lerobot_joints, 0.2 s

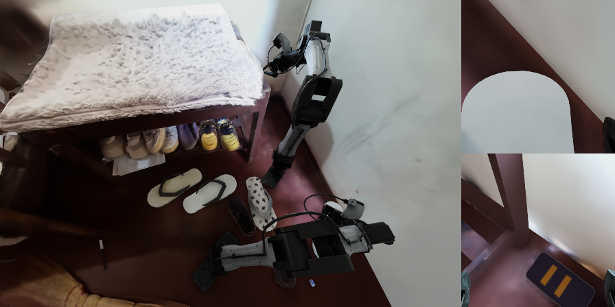R joints -64 90 94 -60 -49 -49, 275 -502 319, 83 0 -55, 1 -100 1, 98. L joints -134 129 89 -21 -32 -45, -297 -199 30, 10 -65 -75, -99 -15 0, 98. Camera -21 189 750, 30 -42 -86, -79 -61 1
{"right_j1.pos": -63.9, "right_j2.pos": 90.2, "right_j3.pos": 94.3, "right_j4.pos": -60.3, "right_j5.pos": -48.5, "right_j6.pos": -48.9, "right_grip.pos": 100, "left_j1.pos": -134.3, "left_j2.pos": 129.4, "left_j3.pos": 88.7, "left_j4.pos": -21.4, "left_j5.pos": -31.5, "left_j6.pos": -45.1, "left_grip.pos": 100}

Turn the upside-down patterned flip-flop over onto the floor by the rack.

{"right_j1.pos": -63.9, "right_j2.pos": 90.2, "right_j3.pos": 94.3, "right_j4.pos": -60.3, "right_j5.pos": -48.5, "right_j6.pos": -48.9, "right_grip.pos": 100, "left_j1.pos": -133.6, "left_j2.pos": 129.5, "left_j3.pos": 86.9, "left_j4.pos": -21.4, "left_j5.pos": -30.5, "left_j6.pos": -45.0, "left_grip.pos": 100}
